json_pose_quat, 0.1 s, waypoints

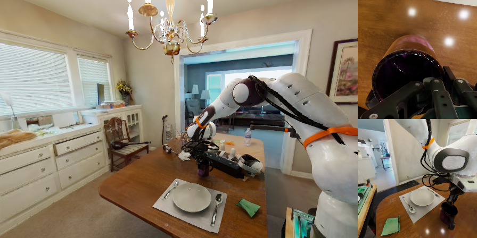R 615 -300 111, 1 0 -100, 95 30 1, 10. Camera 147 516 627, 60 -77 -21, -79 -61 -1
{"arm": {"position": [0.615, -0.300, 0.111], "rotation": [0.004, 0.590, 0.807, 0.001], "gripper": 0.010}}

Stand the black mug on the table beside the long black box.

{"arm": {"position": [0.530, -0.320, 0.108], "rotation": [0.002, 0.593, 0.805, 0.002], "gripper": 0.000}}
